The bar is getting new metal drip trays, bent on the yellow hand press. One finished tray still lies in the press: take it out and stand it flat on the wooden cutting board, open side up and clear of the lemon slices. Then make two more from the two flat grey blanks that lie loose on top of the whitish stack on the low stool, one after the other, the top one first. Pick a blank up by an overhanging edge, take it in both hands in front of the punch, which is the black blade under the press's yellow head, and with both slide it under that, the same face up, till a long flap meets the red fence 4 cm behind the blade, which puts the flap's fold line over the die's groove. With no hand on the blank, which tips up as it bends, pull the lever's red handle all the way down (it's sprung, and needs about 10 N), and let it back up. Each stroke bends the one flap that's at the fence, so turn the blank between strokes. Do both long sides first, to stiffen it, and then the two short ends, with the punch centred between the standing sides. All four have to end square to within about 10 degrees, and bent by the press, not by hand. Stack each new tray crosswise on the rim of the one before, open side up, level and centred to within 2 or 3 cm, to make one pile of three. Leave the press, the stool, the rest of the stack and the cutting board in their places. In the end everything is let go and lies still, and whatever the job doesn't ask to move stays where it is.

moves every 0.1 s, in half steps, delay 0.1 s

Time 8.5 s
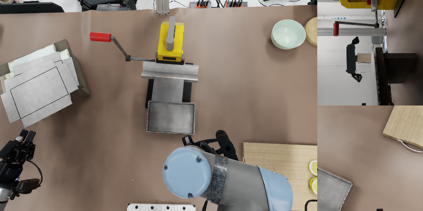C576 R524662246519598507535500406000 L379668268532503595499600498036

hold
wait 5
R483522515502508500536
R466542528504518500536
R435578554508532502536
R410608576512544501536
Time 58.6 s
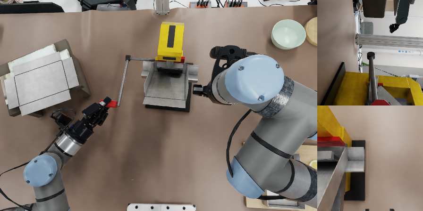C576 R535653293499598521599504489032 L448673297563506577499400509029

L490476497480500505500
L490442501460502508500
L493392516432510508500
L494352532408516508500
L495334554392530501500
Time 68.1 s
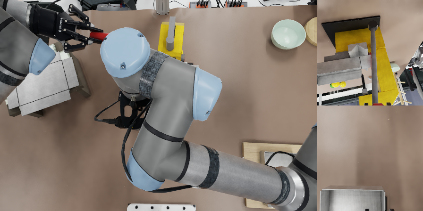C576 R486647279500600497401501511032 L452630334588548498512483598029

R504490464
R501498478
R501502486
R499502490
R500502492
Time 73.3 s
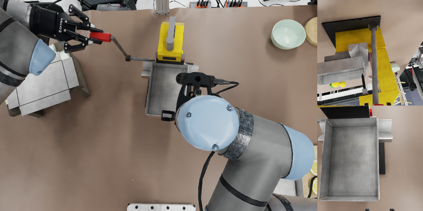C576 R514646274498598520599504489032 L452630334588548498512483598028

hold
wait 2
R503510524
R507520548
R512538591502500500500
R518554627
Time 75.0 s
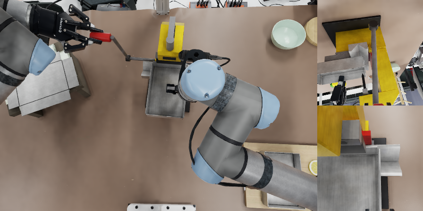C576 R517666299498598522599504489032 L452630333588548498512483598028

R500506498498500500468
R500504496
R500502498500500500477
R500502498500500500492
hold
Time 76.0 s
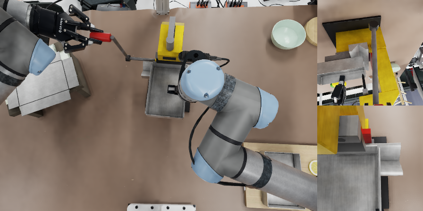C576 R517667298498598521599504488003 L452630333588548498512483598034

R509482411502490500497 L440466500502498500510
R523478382502482500497 L420456497
R555472354502464500497 L402456470514498501500
R582466337500450500497 L390460445524498503500
R610466339500434500497 L386476409530492498500
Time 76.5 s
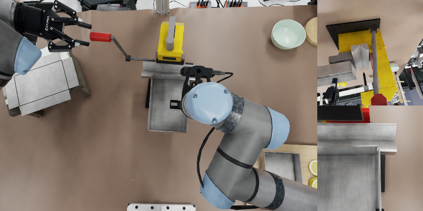C576 R519665284497598521600504495003 L444626332588548499511482598050

R631468346500424500497 L382490381534486496500
R654474366500412500497 L384508375513470479500
R671480385500404500497 L386520375492456466500
R688484400500396500497 L389534387461440444500
R701488412500390500497 L392542398433428428500
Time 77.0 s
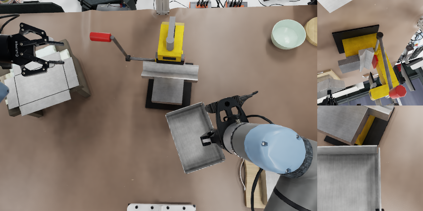C576 R540662263489598517593504535003 L426626317590542513499472596050

R706496421502390502497 L392546406419422417500
R704506425502392502497 L390546411412420411500
R696530432502398502497 L389548415410420409500
R690550436502404502497 L389548417410420411500
R687578440500410502497 L385550417408420409500
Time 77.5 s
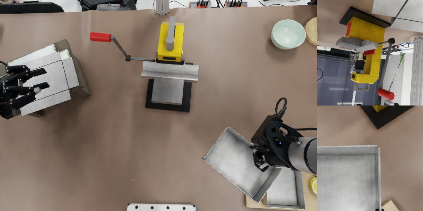C576 R570663251481598509560504580003 L410634303591514540458520589050

R687602444500414500497 L383554415408418409500
R675606451500422500497 L381556417408418409500
R663606454500428500497 L381556417410418409500
R630584464500444502497 L381558417408416409500
R600566472500458502497 L381560415408416409500
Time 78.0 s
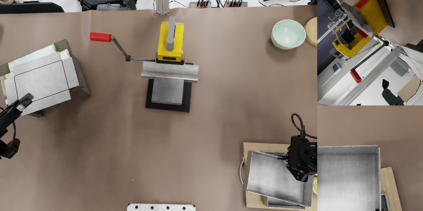C576 R599679242479598499517505598003 L392643289567503574454581537050

R561540484500474502497 L389566421419422415500
R534520492502486500497 L397572428429430420500
R514508497502494500497 L421586447456446433486
R506502500 L444600463479462445486
R502500502 L467602484500478462486
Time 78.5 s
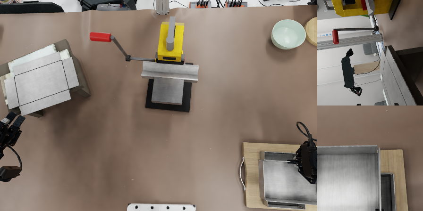C576 R606684240479598497507504600003 L377655279539513591487599492050

L486600497515488475490
L496574502515494485500
L500550504513498491500
L500528502508498496500
L500514502
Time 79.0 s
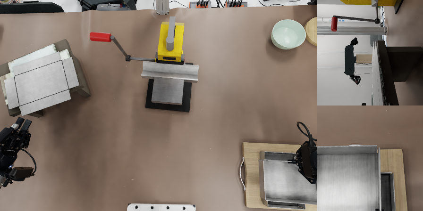C576 R607684240479598497507504600003 L375666278536504593498600497035

L500506500
hold
hold
hold
hold
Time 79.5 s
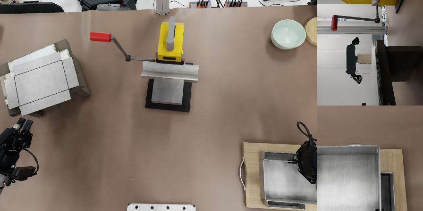C576 R607684240479598498507504600003 L375668278535502594499600498035

hold
R500504500
R500510498
R502522498
R504530498
R504534498
R504534498500498500497
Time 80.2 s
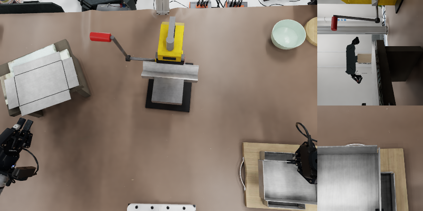C576 R607685240479598497507504600003 L375668278535502594499600498035

R502526500500498500529
R502518500500498500529
R500512500500498500529
R500506500500500500529
R500504500500500500522
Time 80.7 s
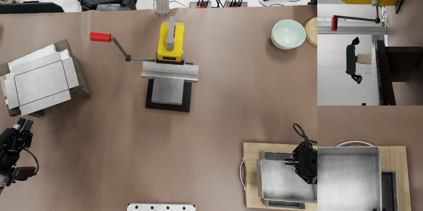C576 R607689240479598497506504600018 L375668278535502594499600498035

R502502500500500500506
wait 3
R500486500 L505502512
R500472500 L509502523
R500450500 L517504545
R500434500 L526506563
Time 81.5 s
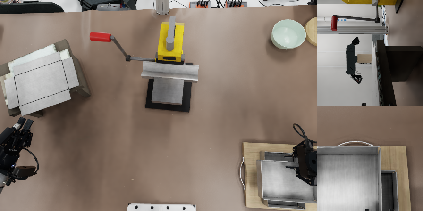C576 R607688240479598497506504600032 L376668279535502594499600498035

R500434500 L526508569
R500440500 L526508569
R500460500 L521506553
R500476500 L516504537
R500488500 L509502521500502498464
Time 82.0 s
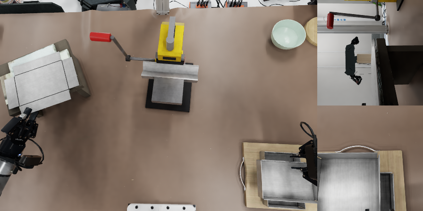C576 R607680240479598497506504600032 L379669288535502594499600498035

R500494500 L507502510500502498464
L504500504500500498464
hold
L502500502500500500476
L500500502500500500491
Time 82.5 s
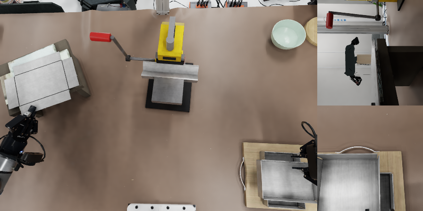C576 R607679240479598497506504600032 L380669290536502593499600498006

hold
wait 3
R496482502486504505500 L500492498504500500496
R490464505474506508500 L500484498508500500496
R473436514449514519500 L525474490512506499496
R457414523430520528500 L549468481514510499496
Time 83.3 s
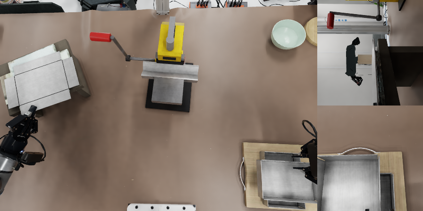C576 R607677240477597493507509599032 L380668290536501593500600499003

R428406538408530542500 L600472464510522497496
R405404556393540555500 L643474447508532498496
R380414571388552563500 L677482439504536498496
R378428576394552561500 L700486436502538498496
R392444575413550551500 L659490450502530498496
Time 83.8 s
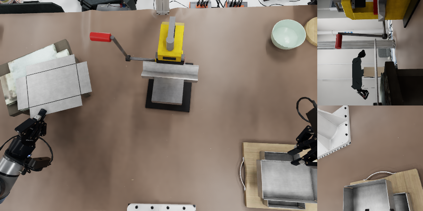C576 R594665245451573452514561578032 L398664284548496588501600504003

R381460581415560553500 L668494458500526500496
R367474592413572553500 L676496463500524500496
R342490606415588557500 L698500468500522500496
R325506619415600557500 L717502471500520500496
R315522626427608551500 L725504474500520500496
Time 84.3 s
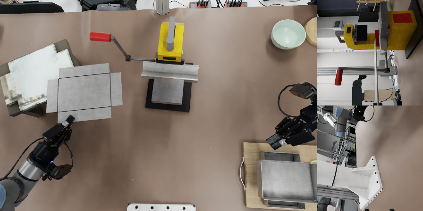C576 R574659257418528451511593535032 L425664279559496580501600504004

R313536628437612544500 L725506476500518500496
R325546617452606533500 L727506476500518500496
R338552606463598522500 L729506474500520500496
R377546580477576513500 L729506474500520500496
R409536556486556507500 L727506474500520500496
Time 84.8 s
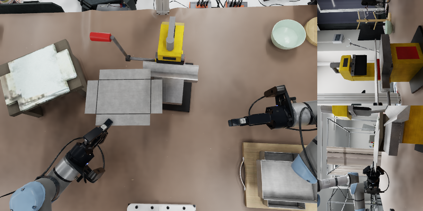C576 R549663273400502493501600505032 L456665276566496575502600504003

R446524531492534502500 L701504478500516500496
R473512514496516500500 L673504479500514500496
R486506505498506500500 L621502485500510500496
R494502500 L577502489500506500496
R496500498 L544500491
